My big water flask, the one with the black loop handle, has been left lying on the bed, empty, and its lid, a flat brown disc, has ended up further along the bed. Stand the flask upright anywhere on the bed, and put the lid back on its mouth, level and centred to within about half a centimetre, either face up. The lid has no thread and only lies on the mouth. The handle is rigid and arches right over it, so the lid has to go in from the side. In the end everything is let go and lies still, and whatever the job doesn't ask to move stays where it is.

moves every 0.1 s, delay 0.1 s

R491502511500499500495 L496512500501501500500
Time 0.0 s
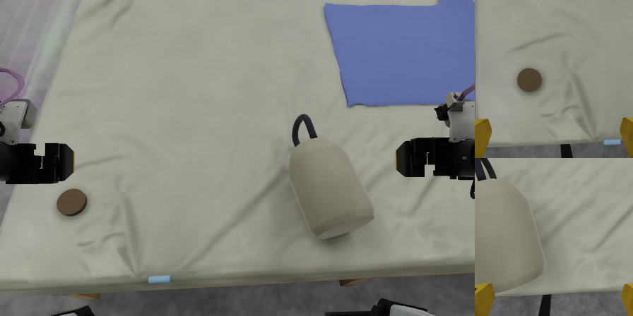C562 R593632318498590543600501501095 L416630317499590544600499504095

R482505523499498501495 L491524500502502500500
R474507533499498501489 L488533500504504500500
R473507539500499501492 L487530502508506501500
R476504537502500501495 L489522506511507501500
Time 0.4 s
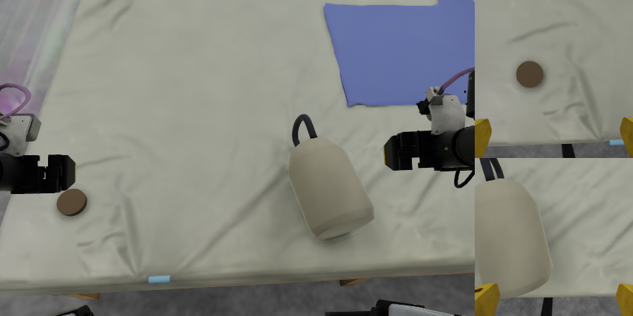C562 R588635324496592539600502506085 L412641315500591541600498505095

R477502537502501501492 L489521509512509501500
R476503538502500502492 L489522510513510501500
R475504537502500502495 L489524510513510501500
R475507537501499502491 L489524509513511501495
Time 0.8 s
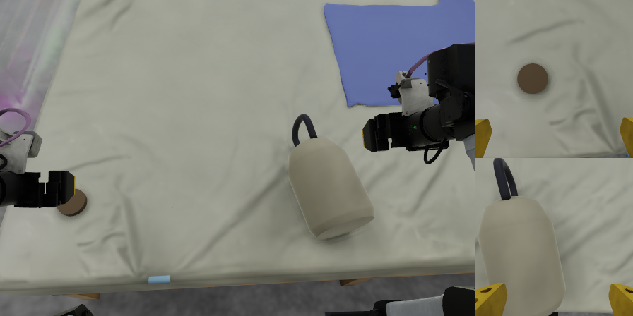C562 R580638335494592538600503509076 L408652315503589546600496501095

R474508536501498502491 L489523511515512502495
R475507536501498502495 L489521511515512502500
R474510536501498502491 L489522510516513501500
R473511536500497502491 L489521511517514501500
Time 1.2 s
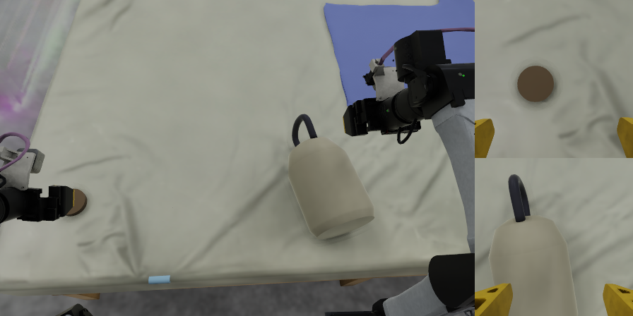C562 R572642346491593536599505512066 L404664315507585552600495495090

R473512534500497502495 L489521511517514501500
R473514534499496502493 L491523512517515501500
R473517532499496503493 L491525512517515500500
R473517531499495503500 L491524511517515500500
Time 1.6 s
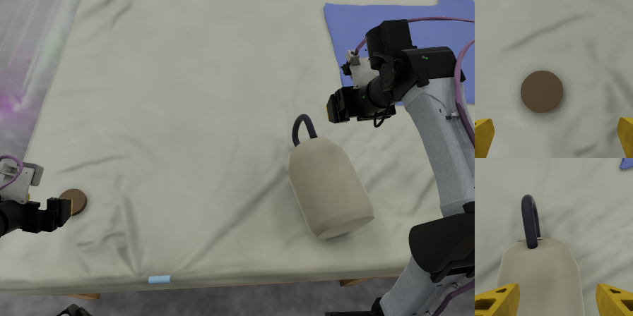C562 R565647357489593534598505517055 L399674315513579560599495486090

R474520527498495503500 L492522510517515500500
R475519524498494503500 L495517510517514500500
R478518520498495503500 L497513509516513500500
R481516516498495503500 L499509508514512500500
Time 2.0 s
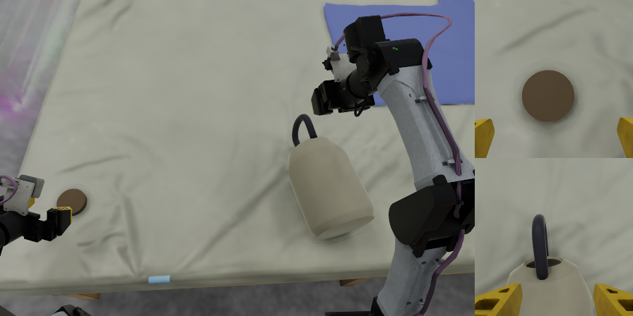C562 R559654365486594531598507520053 L396684316521572567597494476090

R486511511499496502500 L500504507511510500500
R488510507499495502500 L502503506510509499500
R490510505499495502500 L504504504509507498500
R490510506499495502500 L505505503508506497500
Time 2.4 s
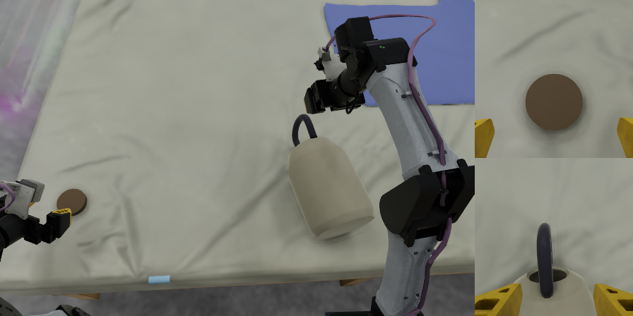C562 R557658369485594529597509522053 L394688317525566571595497469090

R490511506499496502500 L505506501506506497500
R490512506499496502500 L504504502506506497500
R490511506499496502500 L504504501506505497500
R490511506499496502500 L504504501506505497500
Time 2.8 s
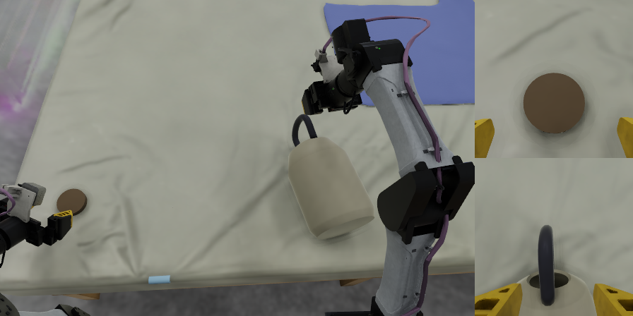C562 R556660370483594528597510524053 L394691317528564572594497466090

R491510505499496502500 L505502501506504498500
R492507504500497501500 L506500501504504497500
R493503503501497501500 L506498500504503497500
R493502502 L506497500503503497500
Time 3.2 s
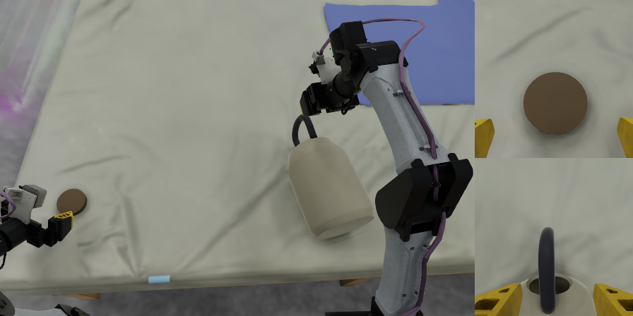C562 R555663371482595527596511525053 L394692318529562573593498464090

R493502501 L505498500503502497500
R494503500 L505498500502502497500
R495503500 L505499500502502497500
R496503500 L504499500501501497500
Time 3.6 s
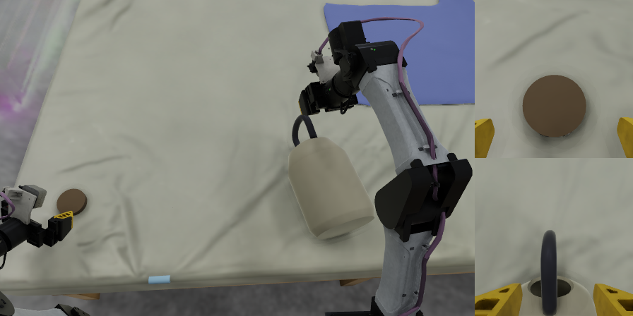C562 R554662371482594528596511527053 L394691318531560574593498463090

R498503500 L503500499
R499503500 L502500499
R500503500
R500502500
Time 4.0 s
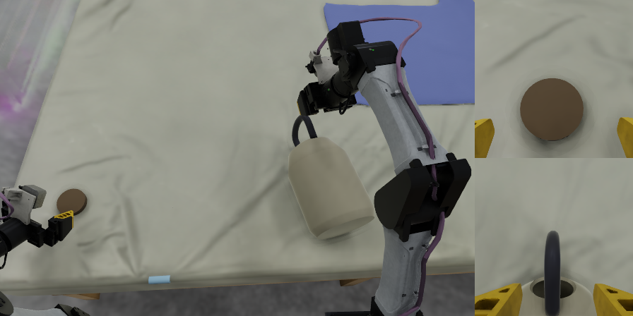C562 R554663371481594528595511528053 L395691318532559574592497462090

hold
hold
hold
R496515504 L499511504499500500494
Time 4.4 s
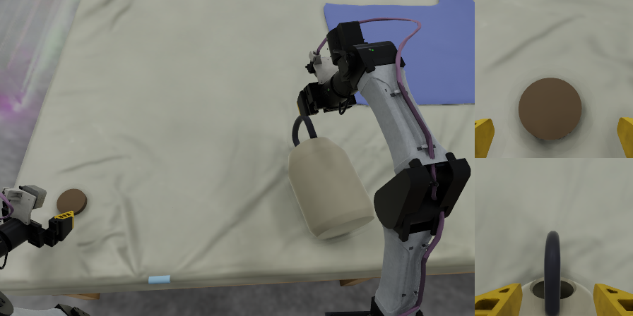C562 R554663371481594528595511528053 L395691318533559574592496462090

R491528508 L498522508500500500494
R491526507 L498520508
R491526509500501501500 L498517509
R493521511502502501500 L496509511502500504500
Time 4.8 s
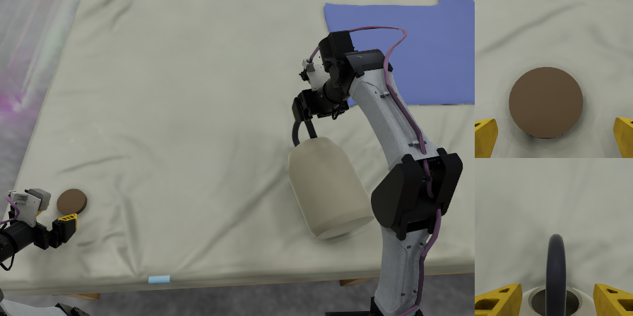C562 R551671372481595525595511529053 L395697318535559573592492462085

R494520511502503502500 L496509511502500505500
R495517509502503501500 L497509509501500504500
R495515507501503501500 L497509507501499503500
R496512506501503501500 L496508507501499503500
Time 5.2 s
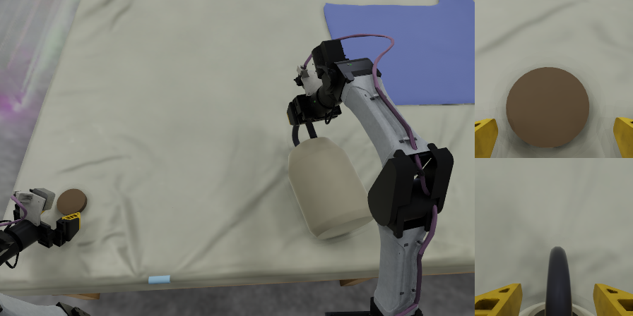C562 R550678374481595525595512529053 L396700320534559573592494462085

R498510506 L497509507500499503500
R499510505 L498508507500500503500
R499508503 L497506506500500504500
R499508503500502501488 L497506505500499504500
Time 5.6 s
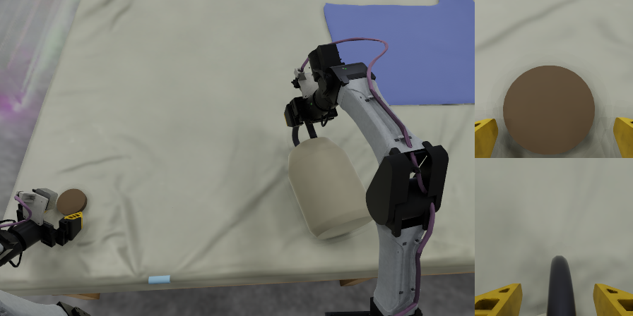C562 R549681375480594526595512529053 L396703321535558574592494462085

R499508503500502501488 L497507505500499503500
R499509503500502500493 L498509506500499503500
R500508502 L497508506500499503500
R500506501 L497505505500499504500
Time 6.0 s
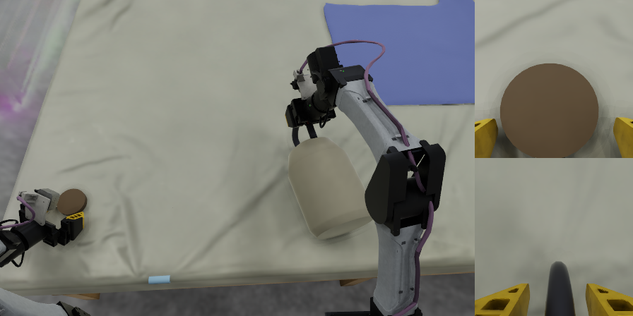C562 R548683376480594527595512529042 L396704321535558574592494462085

R500503500 L496503504500499504500
L497502503499499503500
L497502503499499503500
L497502503499500503500
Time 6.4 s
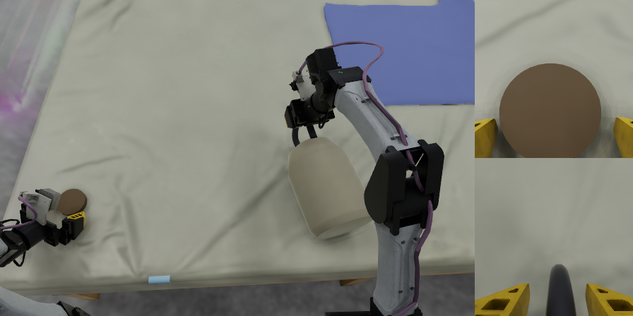C562 R548684376480594527595512529041 L396705322534558574592495462085

L497502502
L497502501
L498502501
L498501501
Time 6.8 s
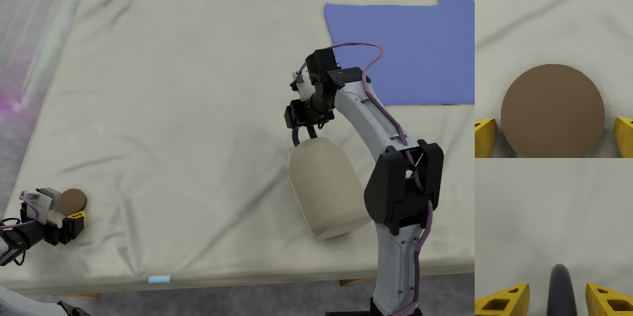C562 R548684376480594527595512527041 L396705322533558574592496462085

hold
hold
hold
hold
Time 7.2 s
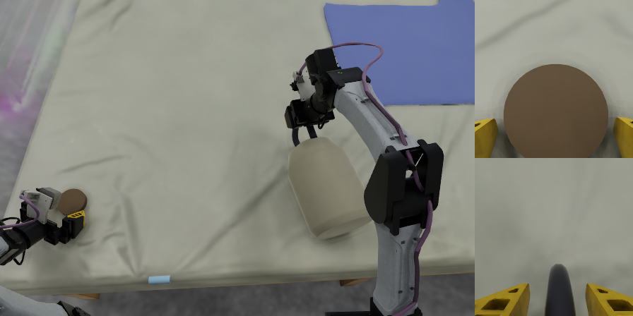C562 R548684376481594527596512527041 L395705323532559574592497462085

hold
hold
hold
R500500500500500500460 L501501499499500499479
R500500500500500500460 L501501499499500499479
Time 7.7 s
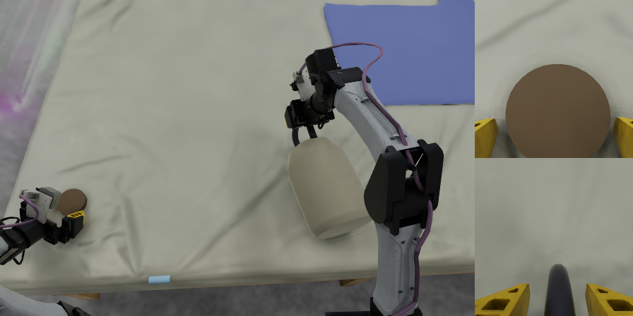C562 R548684376481594527596512527031 L395705323532559574592497462080

R500499500500500500481 L502501499500500499489
R500500500500500501483 L502500499500500499495
R500499500500500501483 L502500499500500499495
R500499500500500501483 L502501499500500499495
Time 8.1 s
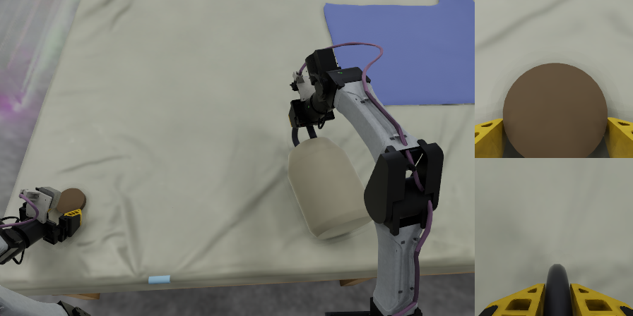C562 R548684376481594527596512527018 L395705323532559574593497462069

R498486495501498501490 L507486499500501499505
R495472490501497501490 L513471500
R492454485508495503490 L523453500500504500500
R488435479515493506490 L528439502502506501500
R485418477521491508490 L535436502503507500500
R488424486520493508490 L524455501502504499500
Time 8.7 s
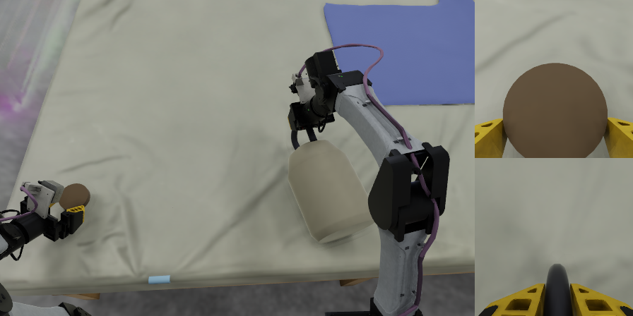C562 R547681372479594529595512530018 L402693322536560571590497458069

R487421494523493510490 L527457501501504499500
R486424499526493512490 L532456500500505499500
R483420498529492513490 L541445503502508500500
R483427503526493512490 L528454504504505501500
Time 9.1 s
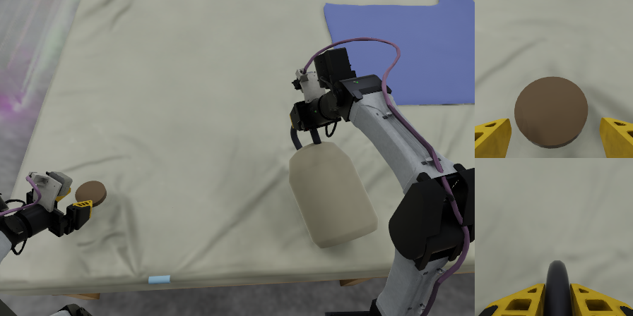C562 R545668366474588539592512536018 L413682321542561568587495451065

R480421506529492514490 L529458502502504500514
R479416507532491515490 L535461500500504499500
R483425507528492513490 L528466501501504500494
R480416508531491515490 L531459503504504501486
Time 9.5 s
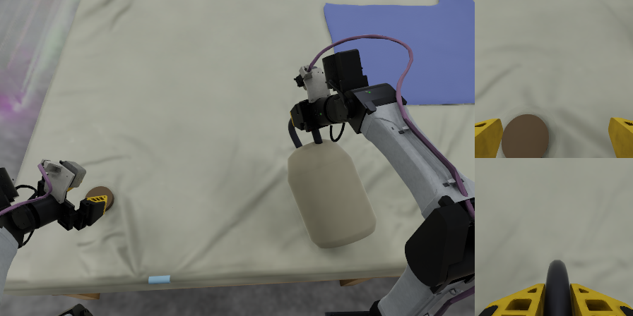C562 R543659363467581548590512542018 L425671321548561563582494443075

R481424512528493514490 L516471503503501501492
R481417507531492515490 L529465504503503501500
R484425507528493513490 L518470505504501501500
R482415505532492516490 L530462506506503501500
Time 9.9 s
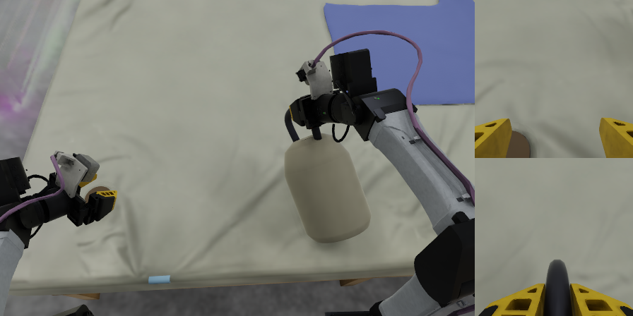C562 R541652363460574554587513547018 L434665321551562559579493439064

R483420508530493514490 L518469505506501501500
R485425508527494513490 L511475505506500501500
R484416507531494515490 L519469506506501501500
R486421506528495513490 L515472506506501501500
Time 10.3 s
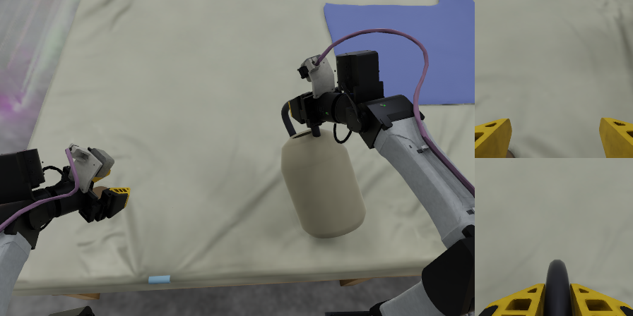C562 R539647363454567559585513551018 L441660321554562557577492436064

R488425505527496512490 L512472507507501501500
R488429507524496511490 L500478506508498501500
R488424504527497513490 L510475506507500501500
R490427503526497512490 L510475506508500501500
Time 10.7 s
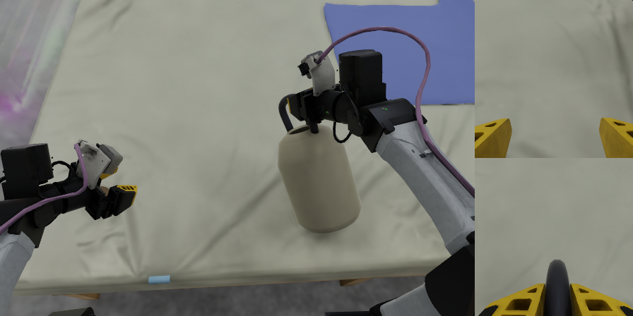C562 R537643363452562562584513553018 L446658321555563555575492434064

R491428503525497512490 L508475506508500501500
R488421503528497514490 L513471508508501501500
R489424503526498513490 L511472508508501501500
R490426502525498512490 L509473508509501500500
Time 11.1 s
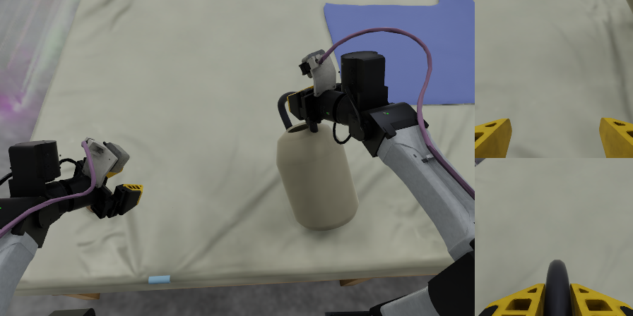C562 R537641363450557565583512554018 L450656321556564553573492433064

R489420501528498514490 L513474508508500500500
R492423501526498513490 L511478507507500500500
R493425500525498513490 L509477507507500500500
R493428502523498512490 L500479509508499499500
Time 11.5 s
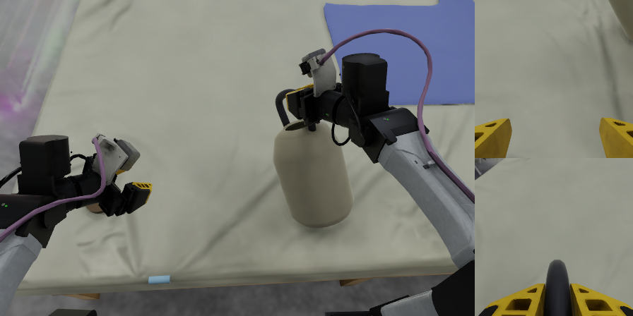C562 R535639362448553567583511555018 L455653321557564552571493430064

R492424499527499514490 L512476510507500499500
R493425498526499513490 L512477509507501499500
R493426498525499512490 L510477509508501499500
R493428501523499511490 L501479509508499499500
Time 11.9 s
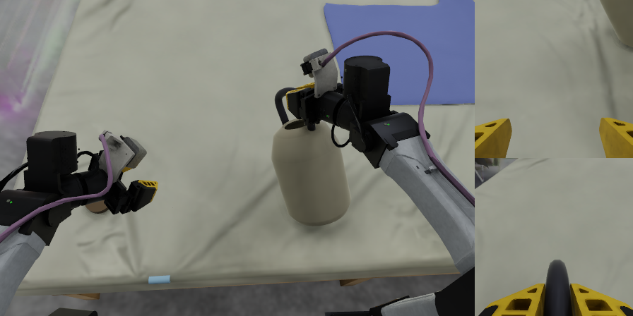C562 R535637362447549570583511555018 L458652321558564551570493429064

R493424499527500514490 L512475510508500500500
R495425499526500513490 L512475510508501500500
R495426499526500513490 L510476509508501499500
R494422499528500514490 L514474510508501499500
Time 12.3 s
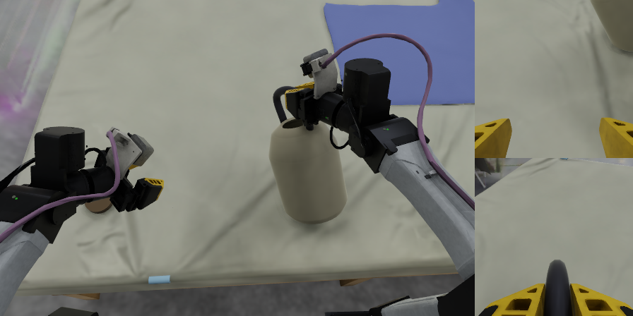C562 R534636362446545571583511555018 L461650321559564550569493427064

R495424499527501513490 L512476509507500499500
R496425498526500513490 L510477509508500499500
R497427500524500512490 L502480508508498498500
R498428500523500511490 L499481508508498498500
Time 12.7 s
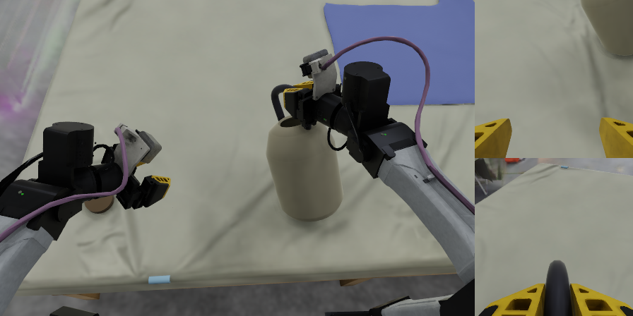C562 R533634361446541573583510555018 L465649322559564549568493427064

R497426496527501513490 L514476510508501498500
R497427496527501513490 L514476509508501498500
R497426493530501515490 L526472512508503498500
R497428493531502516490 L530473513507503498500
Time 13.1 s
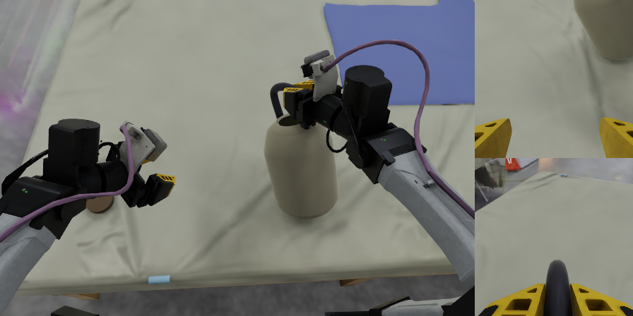C562 R532632361445536576583509555018 L468647322560564548566494425064

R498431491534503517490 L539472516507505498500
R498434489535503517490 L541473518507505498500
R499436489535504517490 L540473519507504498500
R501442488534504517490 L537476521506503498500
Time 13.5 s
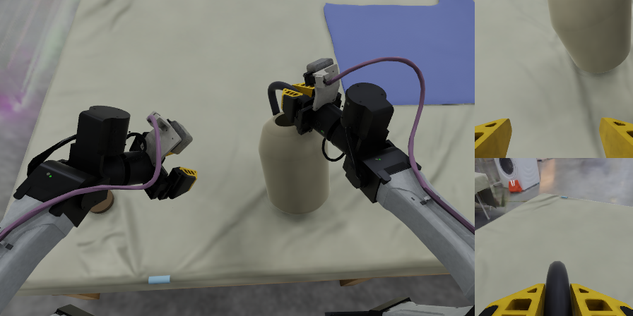C562 R531630358444521581583507555018 L480643324563564543560494420064

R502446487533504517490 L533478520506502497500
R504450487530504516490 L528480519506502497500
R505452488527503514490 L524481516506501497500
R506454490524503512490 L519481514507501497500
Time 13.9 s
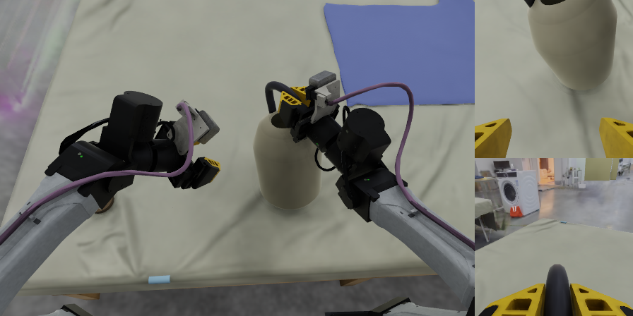C562 R530628355445502583583504555018 L491641328565565540557494418064

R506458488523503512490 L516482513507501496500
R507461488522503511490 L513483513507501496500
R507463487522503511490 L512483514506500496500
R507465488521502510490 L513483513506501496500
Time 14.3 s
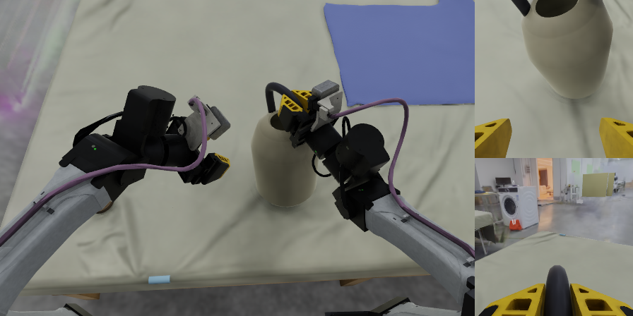C562 R530628353446492584584502554018 L495641330565565539555494417064

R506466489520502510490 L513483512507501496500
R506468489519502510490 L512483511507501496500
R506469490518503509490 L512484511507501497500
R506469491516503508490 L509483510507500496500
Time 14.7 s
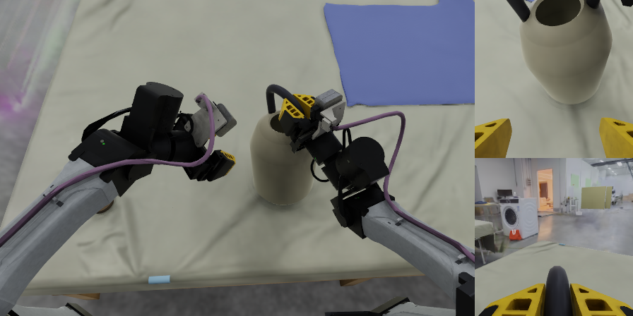C562 R530628350447484583584501554018 L497641331566564538554494416064

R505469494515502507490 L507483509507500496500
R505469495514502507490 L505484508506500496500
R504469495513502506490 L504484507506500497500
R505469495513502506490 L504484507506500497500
